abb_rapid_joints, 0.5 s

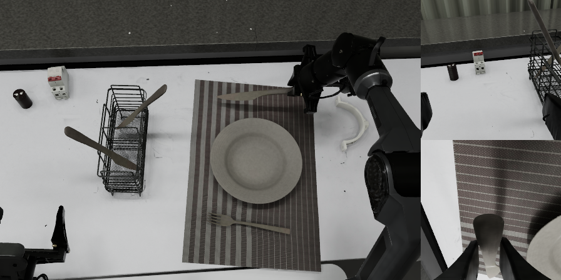R joints -1 113 -91 16 58 86, 455 -252 117, 27 21 -94, -96 7 -26, 17. L joints -4 -1 3 -3 12 7, 182 279 165, 99 -5 -16, -7 -99 -10, 100. Camera -4 3 864, 41 -7 -91, -6 -100 5
T_ROB_R: MoveAbsJ [-0.7,113.3,-90.6,16.3,57.9,86.0], vmax, fine, tool0;
T_ROB_R: g_MoveTo 17.1;
T_ROB_L: MoveAbsJ [-3.7,-0.6,3.1,-2.6,12.5,6.9], vmax, fine, tool0;
T_ROB_L: g_MoveTo 99.8;

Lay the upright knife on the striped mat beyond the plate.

T_ROB_R: MoveAbsJ [-2.9,114.6,-88.0,20.2,60.6,87.4], vmax, fine, tool0;
T_ROB_R: g_MoveTo 0.0;
